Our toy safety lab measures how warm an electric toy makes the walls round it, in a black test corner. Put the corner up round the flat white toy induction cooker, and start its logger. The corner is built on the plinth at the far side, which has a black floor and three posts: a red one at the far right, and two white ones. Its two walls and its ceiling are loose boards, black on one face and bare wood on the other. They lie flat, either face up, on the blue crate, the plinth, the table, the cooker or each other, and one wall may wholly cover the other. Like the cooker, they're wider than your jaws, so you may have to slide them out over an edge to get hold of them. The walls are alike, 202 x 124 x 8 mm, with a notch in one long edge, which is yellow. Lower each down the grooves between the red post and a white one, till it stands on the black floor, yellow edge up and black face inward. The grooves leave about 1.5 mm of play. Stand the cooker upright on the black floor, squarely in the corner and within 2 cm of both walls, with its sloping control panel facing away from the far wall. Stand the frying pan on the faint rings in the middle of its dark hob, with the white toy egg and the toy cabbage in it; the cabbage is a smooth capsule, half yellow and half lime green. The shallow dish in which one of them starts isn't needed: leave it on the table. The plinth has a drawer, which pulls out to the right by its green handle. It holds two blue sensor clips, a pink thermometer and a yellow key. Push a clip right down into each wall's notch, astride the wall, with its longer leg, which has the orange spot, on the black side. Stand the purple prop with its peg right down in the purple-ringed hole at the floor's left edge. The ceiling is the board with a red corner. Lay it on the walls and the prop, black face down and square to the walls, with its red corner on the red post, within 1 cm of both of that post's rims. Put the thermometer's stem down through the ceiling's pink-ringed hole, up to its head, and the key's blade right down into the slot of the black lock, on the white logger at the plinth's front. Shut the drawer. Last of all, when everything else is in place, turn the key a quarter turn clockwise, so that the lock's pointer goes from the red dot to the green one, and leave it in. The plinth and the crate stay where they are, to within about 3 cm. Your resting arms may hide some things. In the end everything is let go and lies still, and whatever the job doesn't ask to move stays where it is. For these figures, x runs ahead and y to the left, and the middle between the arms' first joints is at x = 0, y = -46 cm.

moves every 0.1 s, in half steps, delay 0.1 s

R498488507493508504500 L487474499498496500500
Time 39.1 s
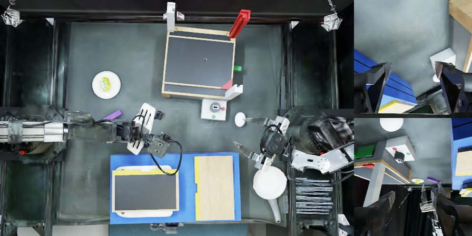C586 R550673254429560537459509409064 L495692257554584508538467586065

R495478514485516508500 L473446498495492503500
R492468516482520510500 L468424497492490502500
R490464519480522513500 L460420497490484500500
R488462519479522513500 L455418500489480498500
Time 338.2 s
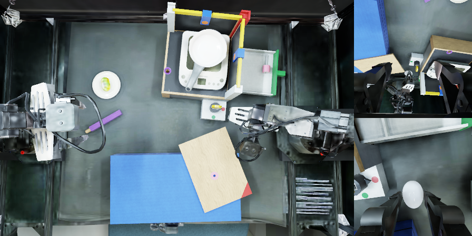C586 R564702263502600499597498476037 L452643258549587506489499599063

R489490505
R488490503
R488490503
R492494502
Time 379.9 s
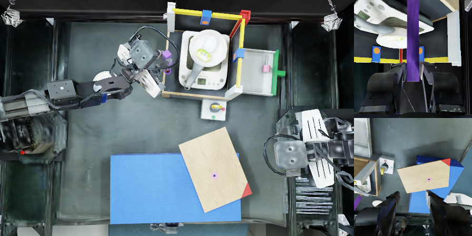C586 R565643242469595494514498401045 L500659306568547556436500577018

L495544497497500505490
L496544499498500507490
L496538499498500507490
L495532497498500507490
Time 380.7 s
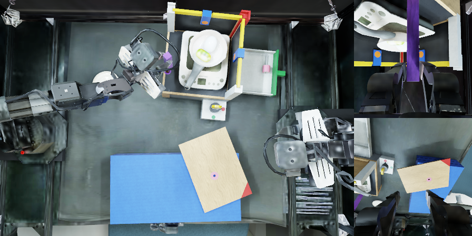C586 R565643242469595494514498401045 L501662306569547556437500578018

L494528499497498505490
L496524499497498505490
L496524499497500505490
L495526497498500507490
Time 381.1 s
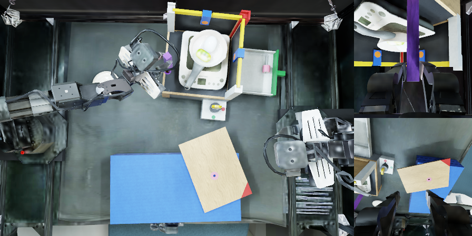C586 R565643242469595494514498401045 L501662306569546556437500578018

L494526499498500507490
L495526497497500505490
L494526499497498505490
L496526499497498505490
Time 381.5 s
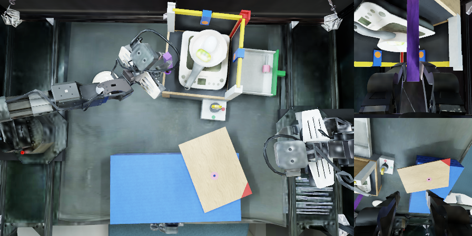C586 R565643242469595494514498401045 L501662306569546556437500578018

L496526499497498505490
L495526497497500505490
L491522496497500505490
L489518496498500507490
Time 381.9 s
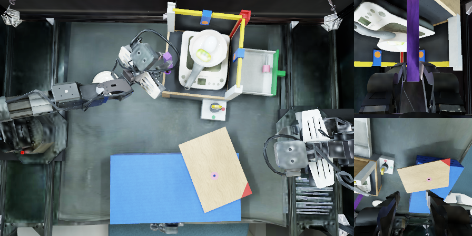C586 R565643242469595494514498401045 L501662306569546556437500578018

L488516501497500505490
L487516507
L492516500
L495516495
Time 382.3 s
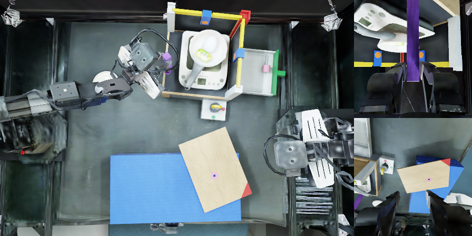C586 R565643242469595494514498401045 L500662306569547555437500578018

L498516490
L498516490
L499522494
L499522504
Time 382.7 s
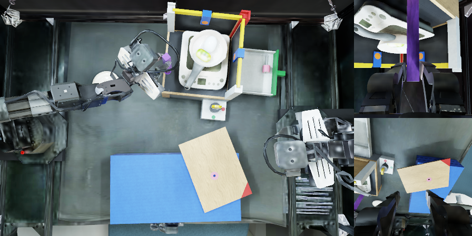C586 R565643242469595494514498401045 L500663305568548556437500577018

L499520506
L499516502
L497516503
L497514503
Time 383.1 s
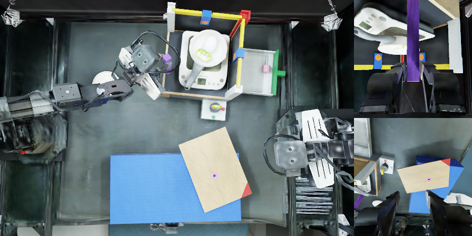C586 R565643242469595494514498401045 L500664305568548556437499578018

L497514503
L497514503
L497508503
L499504502
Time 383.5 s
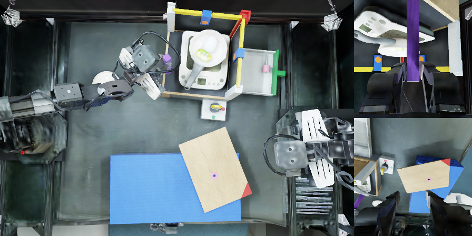C586 R565643242469595494514498401045 L500665306568549555437499578018

L496504501
hold
hold
hold
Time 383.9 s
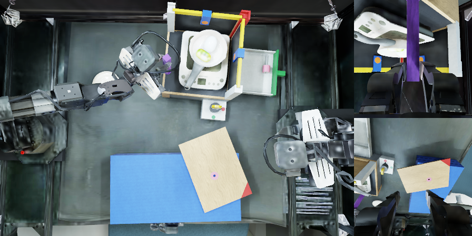C586 R565643242469595494514498401045 L500666306568549555437499578018

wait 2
L500504500
L502510500
L502514500
L504518499
L504512499
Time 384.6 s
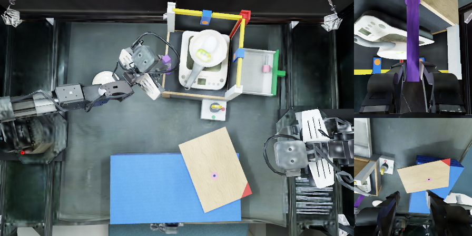C586 R565643242469595494514498401045 L500667306568549555437500577018

L502510500
L502510500
L502512500
L502512500
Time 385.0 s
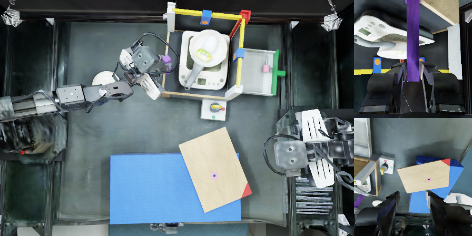C586 R565643242469595494514498401045 L500667306568548555437500578018

L502510500
L501510498
L500510498
L500510500
L502510500
L502508500
L502508500
L500508500
L500510500
L500506500
L500508500
L502508500
L500510498
L500510500
L500508500499498502521
L500510500499498502521
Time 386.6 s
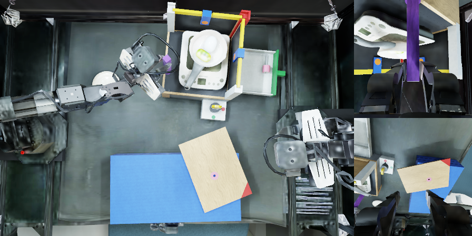C586 R565643242469595494514498401045 L500668306568548555437500578019

L502506500499500502517
L504490499
L503488497
L504488499
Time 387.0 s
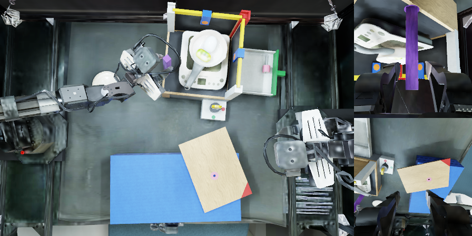C586 R565643242469595494514498401045 L500670306566551555436499577037

L504488499
L482476484
L461460466
L453458460
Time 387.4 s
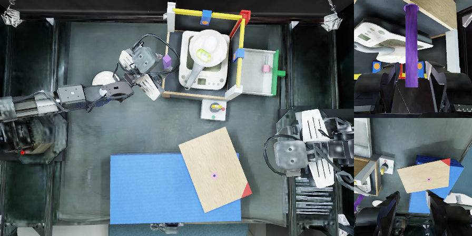C586 R565643242469595494514498401045 L498668305566550555436499577037

L470458445504514499500
L491458436507528502500
L514464437509538504500
L530472444511542504500
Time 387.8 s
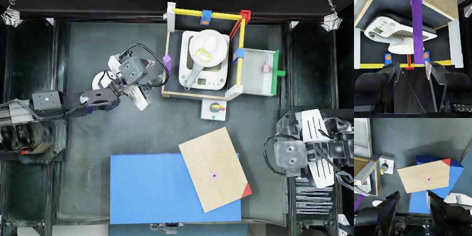C586 R565643242469595494514498401045 L494660296571549550445494583037

L540480451513542501500
L545476456514542499500
L548478462518540498500
L547482466518540498500
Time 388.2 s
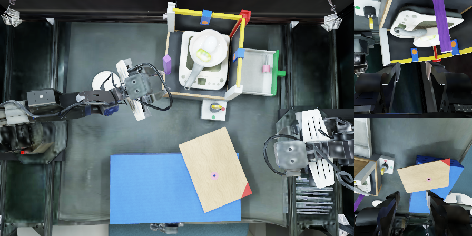C586 R565643242469595494514498401045 L501657287582546534470484594037

L547490472520538497500
L545490475522538497500
L544492477524538496500
L541496476526538496500
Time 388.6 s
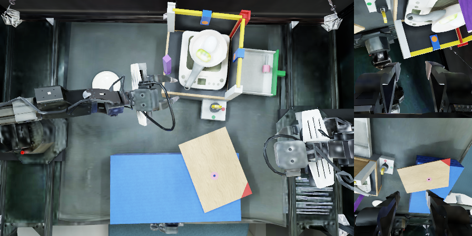C586 R565643242469595494514498401045 L508655280589541520492471595037

L540500478526538496500
L538500479525536494500
L536502479525534492500
L535504481524534490500
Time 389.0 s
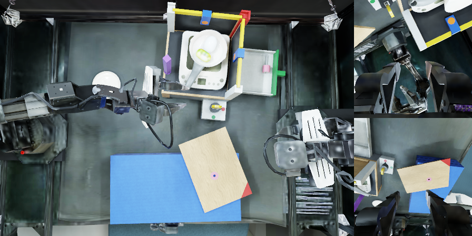C586 R565643242469595494514498401045 L514656275593538505514453587037

L533508482524532488500
L529510483524532488500
L527512483523532486500
L525512484525532486500
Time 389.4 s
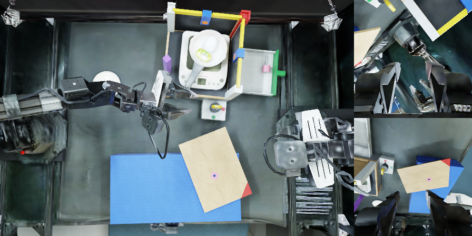C586 R565643242469595494514498401045 L519658270594533491529437572037

L523516484525530484500
L521518485523530484500
L517522486522530482500
L515524484524530482500
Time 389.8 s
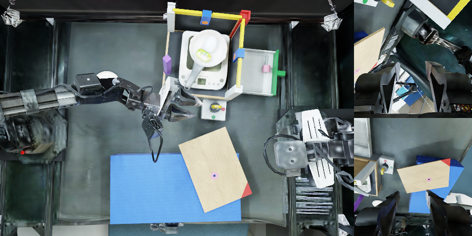C586 R565643242469595494514498401045 L522662266593528477536423552037

L511530485524530480500
L509532486524530480500
L504536483522528478500
L502538483521528476500
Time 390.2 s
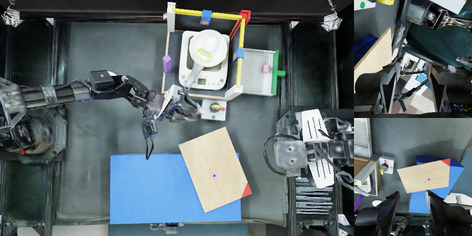C586 R565643242469595494514498401045 L523668261590523463535411529037

L497544480519528475500
L493546481519528475500
L489552480518526473500
L487550480515524476500
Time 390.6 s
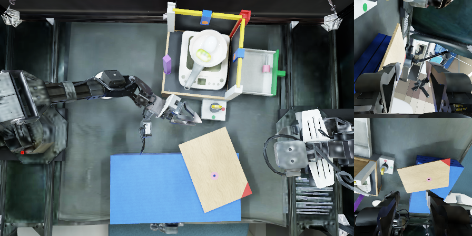C586 R565643242469595494514498401045 L522678256585517450524403508037

L491536488508516482500
L497526486505510486500
L501522487504508489500
L503518487502506489500
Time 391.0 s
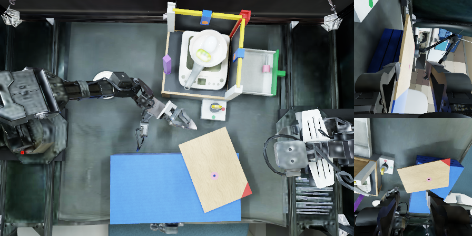C586 R565643242469595494514498401045 L520685253580513442514401497037

L505514485500506492500
L505510485499504494500
L504506483499504494500
L503508485497504495500
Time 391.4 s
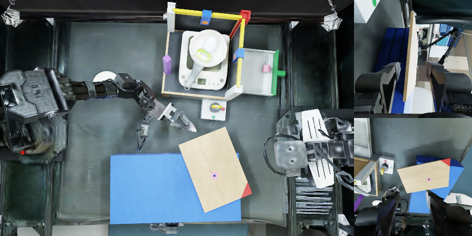C586 R565643242469595494514498401045 L521689251579512440510401494037

L503506487497504495500
L503508487499504494500
L502502489
L502498491
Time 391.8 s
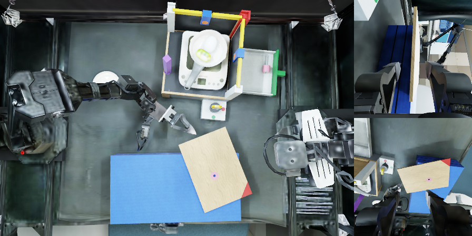C586 R565643242469595494514498401045 L521691249578510438507401492037

L503494495
L503494495
L501494498
L501494498
L501494498
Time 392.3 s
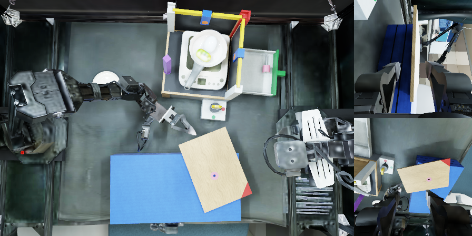C586 R565643242469595494514498401045 L521691249577510437506400492037

hold
hold
hold
hold
L515502486
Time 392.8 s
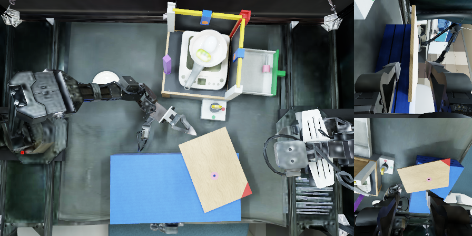C586 R565643242469595494514498401045 L521690248578509437506400493037

L532504472
L543508463
L546510460
L535506473
